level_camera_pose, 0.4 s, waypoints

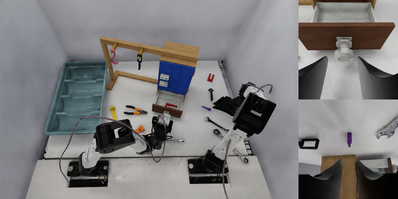R 407 878 505, -34 92 18, -47 0 -88, 24. L 95 878 421, 28 12 95, 96 -1 -29, 56. Camera 942, 1 85 53, 100 -1 0
R602719376466592518453500412024 L524720355528512595596499471056

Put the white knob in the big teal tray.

L525720359529512595596499470056
